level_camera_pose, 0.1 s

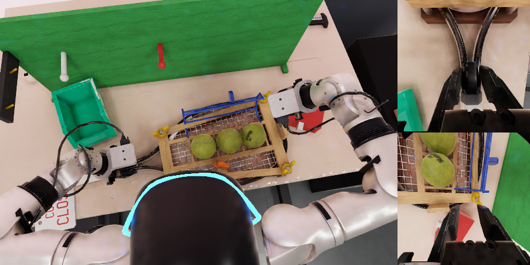R 203 572 261, -36 91 22, -28 -33 90, 32. L -183 670 122, 48 87 12, 24 0 -97, 30. Camera 692, 0 95 31, 100 0 0
R551643315464591522472467590032 L454667280548587512524500403030

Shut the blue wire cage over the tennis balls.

R547639318468593520451466580032 L454667280548587512524500403000
